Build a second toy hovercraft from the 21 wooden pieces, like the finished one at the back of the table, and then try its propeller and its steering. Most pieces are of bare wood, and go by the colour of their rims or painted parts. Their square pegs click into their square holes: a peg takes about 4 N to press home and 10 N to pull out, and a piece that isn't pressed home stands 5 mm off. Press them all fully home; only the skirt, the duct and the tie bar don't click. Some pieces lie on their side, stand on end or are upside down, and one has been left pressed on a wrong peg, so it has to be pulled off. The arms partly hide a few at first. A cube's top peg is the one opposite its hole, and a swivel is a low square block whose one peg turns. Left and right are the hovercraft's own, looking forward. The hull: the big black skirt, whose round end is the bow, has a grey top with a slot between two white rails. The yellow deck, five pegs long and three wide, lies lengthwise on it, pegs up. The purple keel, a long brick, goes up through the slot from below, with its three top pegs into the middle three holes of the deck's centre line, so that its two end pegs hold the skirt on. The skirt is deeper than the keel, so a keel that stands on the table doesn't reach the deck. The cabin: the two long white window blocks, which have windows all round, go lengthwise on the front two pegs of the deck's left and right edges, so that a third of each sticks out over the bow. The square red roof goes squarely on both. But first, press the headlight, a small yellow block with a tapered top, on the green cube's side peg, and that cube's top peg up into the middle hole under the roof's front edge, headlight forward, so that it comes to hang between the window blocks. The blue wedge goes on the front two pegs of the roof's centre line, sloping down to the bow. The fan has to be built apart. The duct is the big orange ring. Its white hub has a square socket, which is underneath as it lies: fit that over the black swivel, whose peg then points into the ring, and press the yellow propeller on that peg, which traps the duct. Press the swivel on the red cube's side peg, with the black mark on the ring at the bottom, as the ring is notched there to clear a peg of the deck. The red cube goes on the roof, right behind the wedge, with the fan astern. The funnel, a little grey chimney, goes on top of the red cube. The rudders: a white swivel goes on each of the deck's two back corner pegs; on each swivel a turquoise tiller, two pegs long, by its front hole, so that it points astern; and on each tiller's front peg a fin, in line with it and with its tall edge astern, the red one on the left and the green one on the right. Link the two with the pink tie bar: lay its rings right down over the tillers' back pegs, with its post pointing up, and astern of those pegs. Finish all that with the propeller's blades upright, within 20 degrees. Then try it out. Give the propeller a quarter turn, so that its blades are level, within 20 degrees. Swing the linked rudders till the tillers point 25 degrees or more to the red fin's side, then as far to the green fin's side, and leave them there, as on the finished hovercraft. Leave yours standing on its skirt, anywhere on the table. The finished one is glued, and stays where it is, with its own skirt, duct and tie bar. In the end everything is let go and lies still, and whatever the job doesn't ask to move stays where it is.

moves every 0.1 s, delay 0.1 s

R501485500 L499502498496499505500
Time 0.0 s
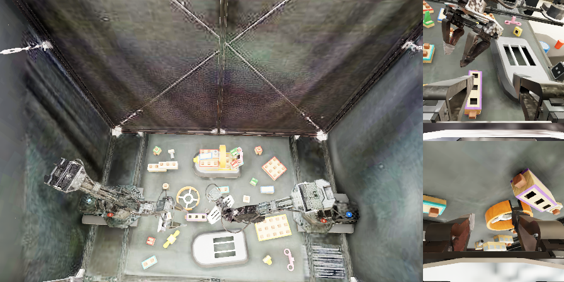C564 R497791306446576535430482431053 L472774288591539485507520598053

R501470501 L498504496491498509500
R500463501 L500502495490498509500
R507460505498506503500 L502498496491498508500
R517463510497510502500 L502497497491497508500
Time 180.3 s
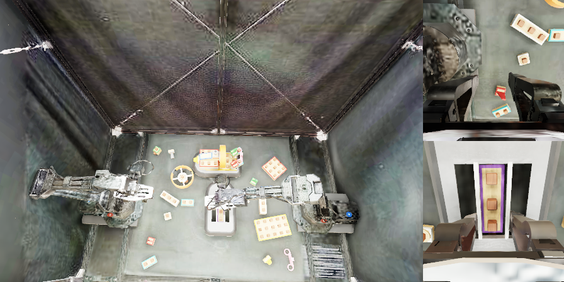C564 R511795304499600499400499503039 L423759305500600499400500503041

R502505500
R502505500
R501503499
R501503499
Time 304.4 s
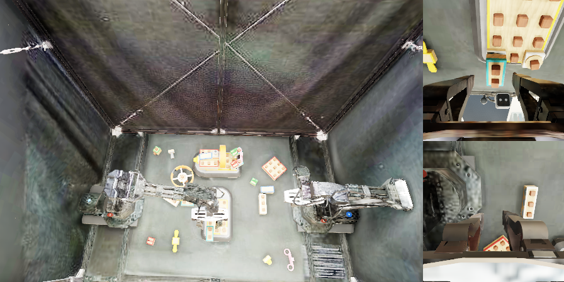C564 R591759301499600499400499503027 L496776279499594466400497495052

L488506523506479505500
L486508523506478505500
L485510523505478505500
L485510523505479504500
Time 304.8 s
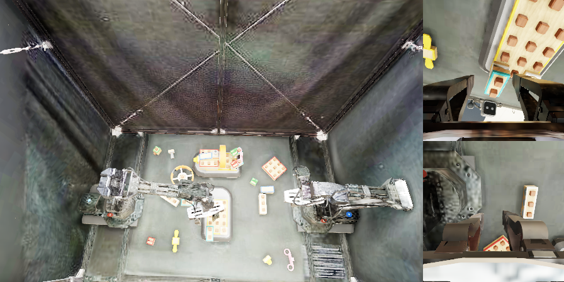C564 R591759301499600499400499503027 L493778285502596472405493469052

L484511524505478504500
L483511523505478504500
L483511523505478504500
L482512522505478504500
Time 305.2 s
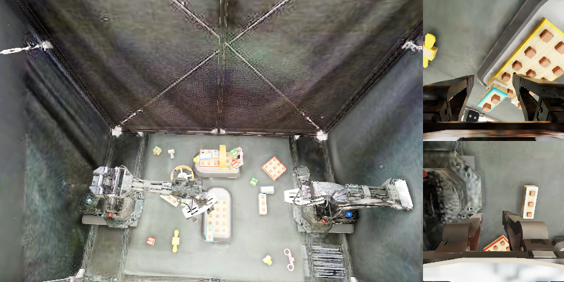C564 R591759301499600499400499503027 L488780292505597478418492444052

L481512521505478504500
L480512522505478504500
L479513522504479504500
L478514522504479503500
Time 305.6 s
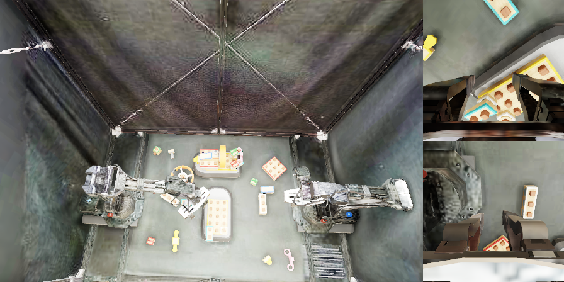C564 R591759301499600499400499503027 L483782298507599485436492424052

L478514521504478503500
L478514521504478503500
L477514520504478503500
L476515520504478503500
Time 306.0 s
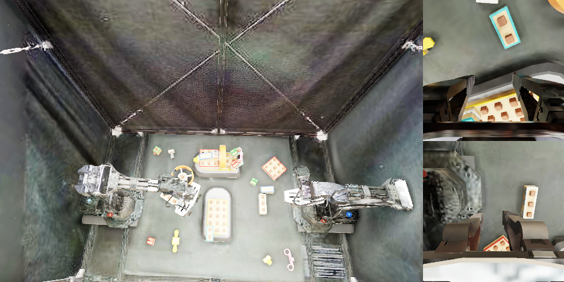C564 R591759301499600499400499503027 L476785303509599491459495409052

L476515519503478502500
L476515519503479502500
L477514518503480502500
L481513513502486502500
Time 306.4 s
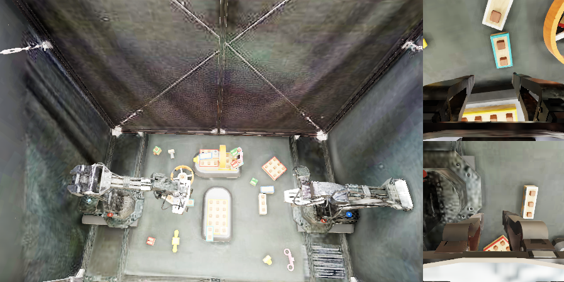C564 R591759301499600499400499503027 L470787309511599496485498401052

L485515509501491502500
L489518507501495502500
L490519505501496503500
L491518505501497503500
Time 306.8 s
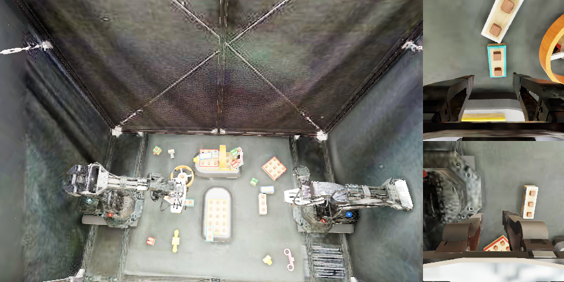C564 R591759301499600499400499503027 L468790310512599498493499400052

L491518505501497503500
L491519505500497504500
L491519504500497504500
L490517504500498504500
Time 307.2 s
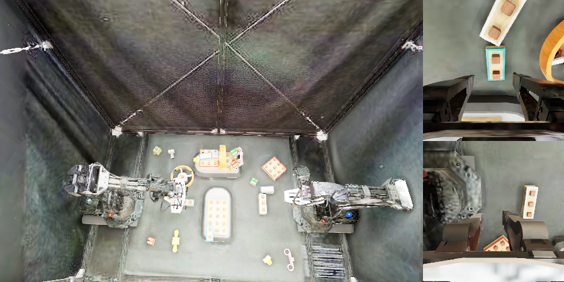C564 R591759301499600499400499503027 L468792311513599499495500400052

L491514504500498504500
L492512504500499504500
L492512503500499504500
L492511503500499504500
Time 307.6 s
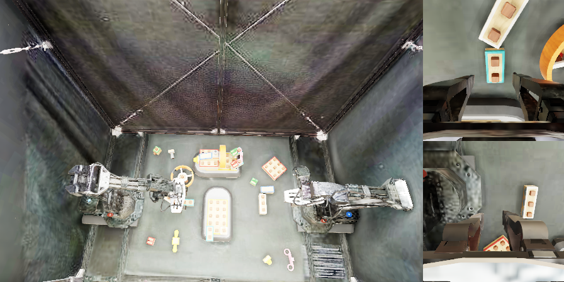C564 R591759301499600499400499503027 L467793311513599499496500400052

L492511503500499504500
L494508502500499503500
L496505502
L497503500
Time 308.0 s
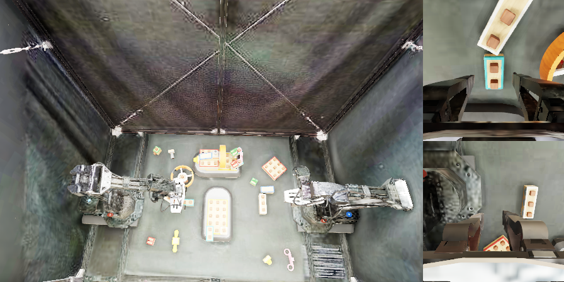C564 R591759301499600499400499503027 L466795312510600499497499400052

hold
hold
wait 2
L500503500
L501505500
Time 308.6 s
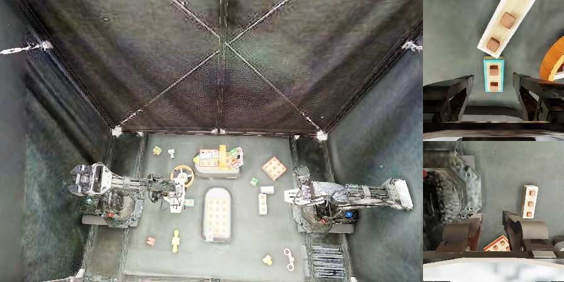C564 R591759301499600499400499503027 L465796312509600499497499400052

L500507500
L500508500
L500507500
L501506500
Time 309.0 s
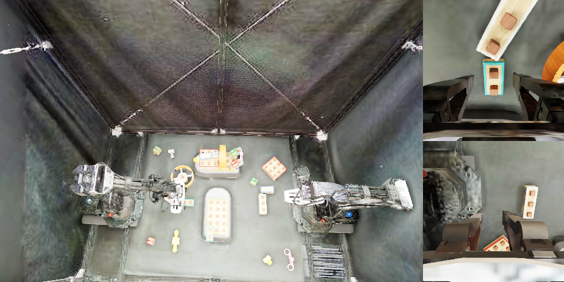C564 R591759301499600499400499503027 L465799312509600499497499400052

L500507500
L501506500
L501507500
L501507500
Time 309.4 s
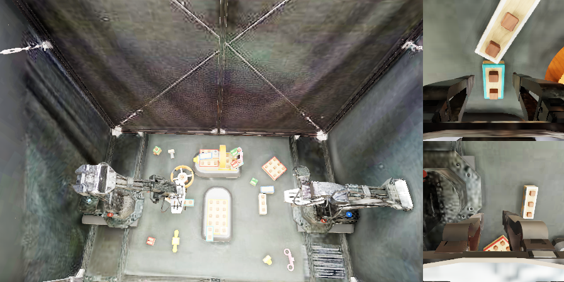C564 R591759301499600499400499503027 L465801312509600499497500400052

L500506499
L500506500
L500507500
L500507499
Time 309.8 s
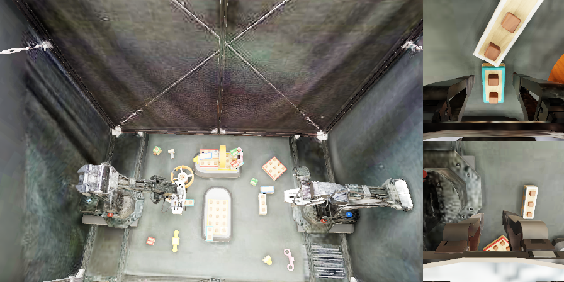C564 R591759301499600499400499503027 L465803312509600499497500400052

L500504500
hold
hold
hold
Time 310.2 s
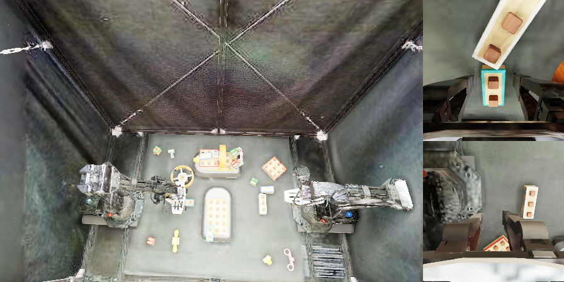C564 R591759301499600499400499503027 L465804312509600499497500400052

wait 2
L500500500501500500460
L501499500501500500460
L500499499500501500460
L500499498500501500470
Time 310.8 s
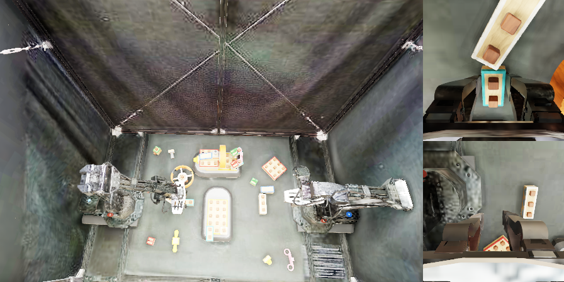C564 R591759301499600499400499503027 L465804312509600500498500400031

L500500499500500500470
L500500499500500500470
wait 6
L501480500
L501460500
L509441498500503499490
